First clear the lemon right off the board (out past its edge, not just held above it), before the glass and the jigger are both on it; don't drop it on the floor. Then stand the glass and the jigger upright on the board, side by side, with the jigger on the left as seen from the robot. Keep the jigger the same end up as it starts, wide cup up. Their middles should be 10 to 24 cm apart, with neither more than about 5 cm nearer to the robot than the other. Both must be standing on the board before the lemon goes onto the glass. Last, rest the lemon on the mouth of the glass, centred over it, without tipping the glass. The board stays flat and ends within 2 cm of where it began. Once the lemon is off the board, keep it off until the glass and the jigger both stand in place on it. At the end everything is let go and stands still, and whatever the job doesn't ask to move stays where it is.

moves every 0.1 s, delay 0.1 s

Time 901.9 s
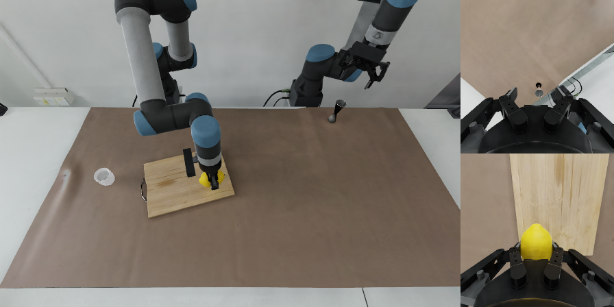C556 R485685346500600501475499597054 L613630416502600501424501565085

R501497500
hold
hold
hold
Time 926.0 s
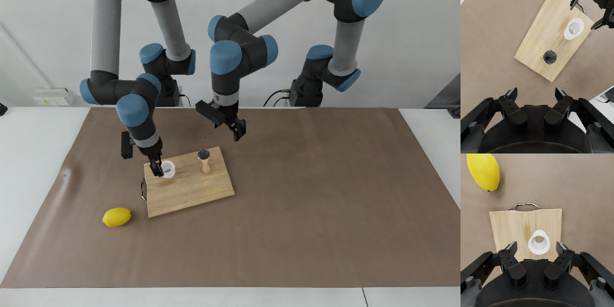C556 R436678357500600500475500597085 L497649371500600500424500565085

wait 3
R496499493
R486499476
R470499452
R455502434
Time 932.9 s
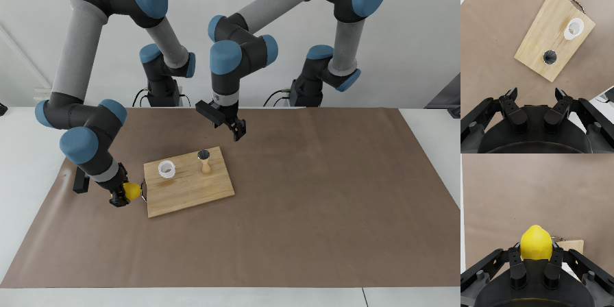C556 R413677328500600501478499598055 L497649371500600500424500565085

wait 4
R509498508
R531495530
R555492557
R566492577
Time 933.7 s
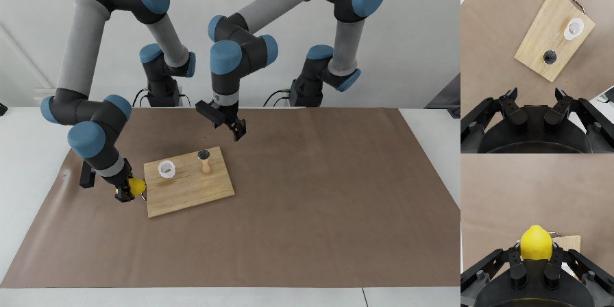C556 R420676334500600501479499598055 L497649371500600500424500565085

R560494577
R541498558
R520499527
R506500506
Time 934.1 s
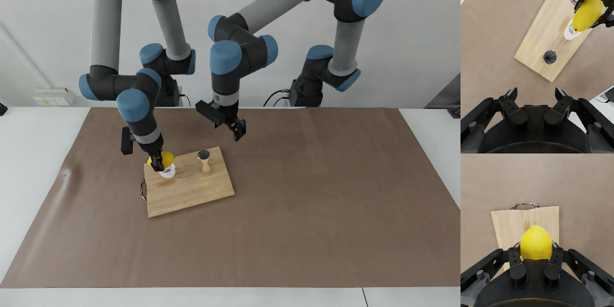C556 R438674359500600501478499598055 L497649371500600500424500565085

hold
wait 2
R501506499
R501511499
R500515500
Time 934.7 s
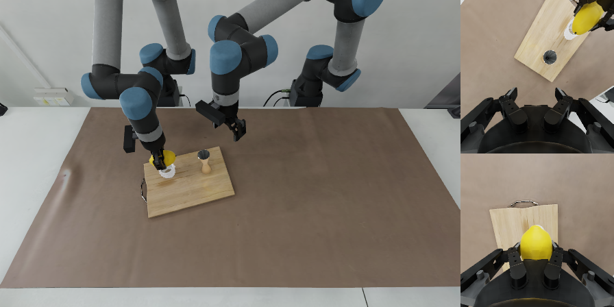C556 R439674359500600500478500598055 L497649371500600500424500565085

R500515500
R500513501
R500510501
R500507501
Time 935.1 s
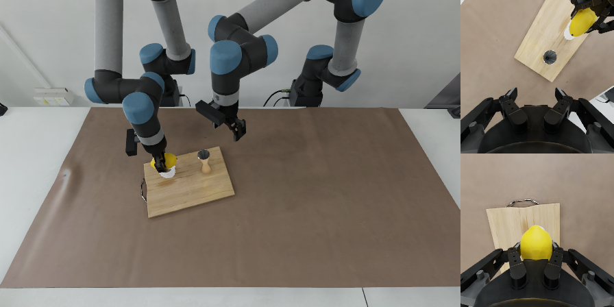C556 R439678359500600500478500598055 L497649371500600500424500565085

R500506501
R500505501500500500530
R500504501500500500530
R500503500500500500530
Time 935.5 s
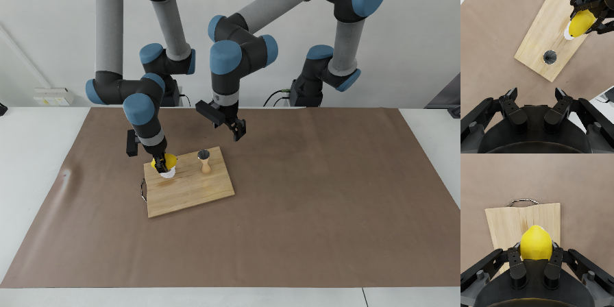C556 R439679359500600500478500598059 L497649371500600500424500565085

R500502500501500500521
R500502500501500500510
hold
hold
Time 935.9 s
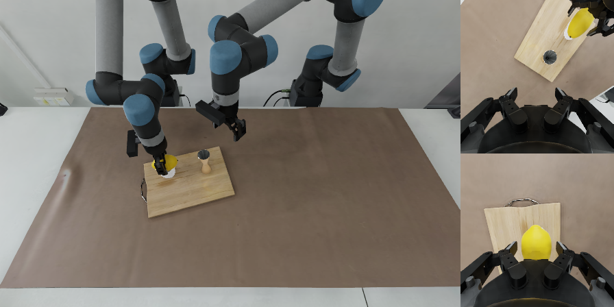C556 R439680359500600500478500598085 L497649371500600500424500565085

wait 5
R500490500
R500480500
R499462501
R499450503
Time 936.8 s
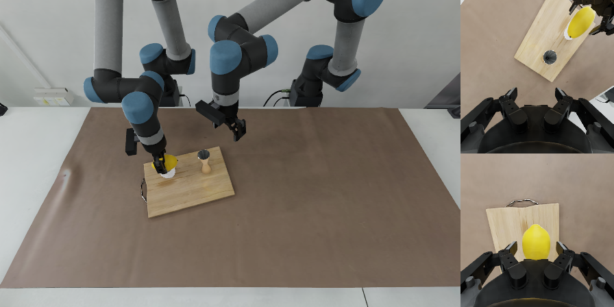C556 R439676359500600501478499598085 L497649371500600500424500565085

R492448514
R486455525
R480462534
R480464536
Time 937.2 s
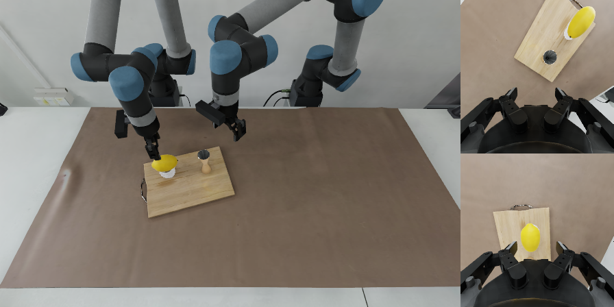C556 R436660365500600501478499598085 L497649371500600500424500565085

R487477524
R494489511
R500499501
hold
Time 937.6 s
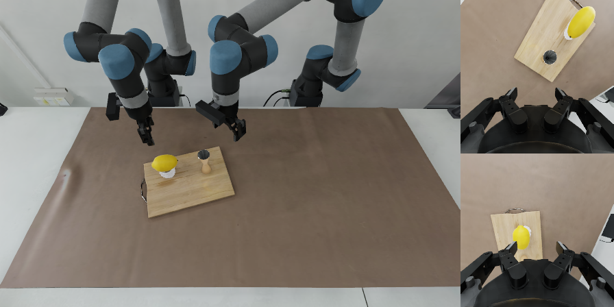C556 R432653373500600501478499598085 L497649371500600500424500565085

hold
hold
hold
hold
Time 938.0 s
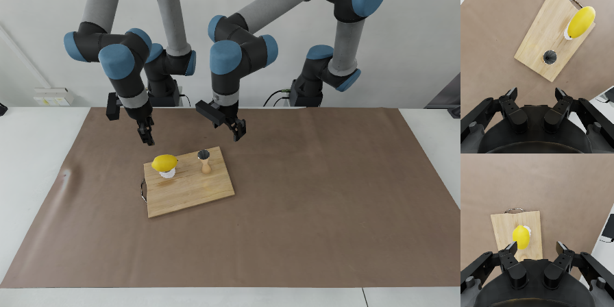C556 R432653373500600501478499598085 L497649371500600500424500565085

hold
hold
hold
hold
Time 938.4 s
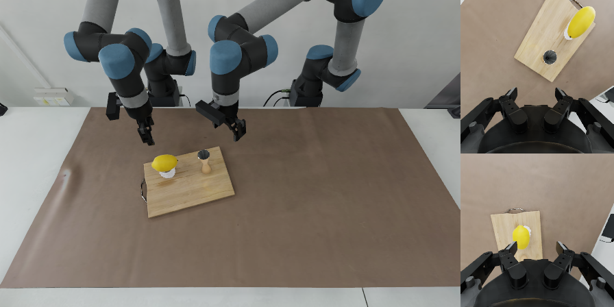C556 R432652373500600500478500598085 L497649371500600500424500565085

hold
hold
hold
hold
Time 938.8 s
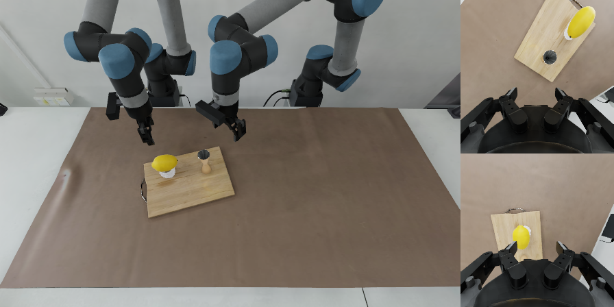C556 R432652373500600500478500598085 L497649371500600500424500565085

done
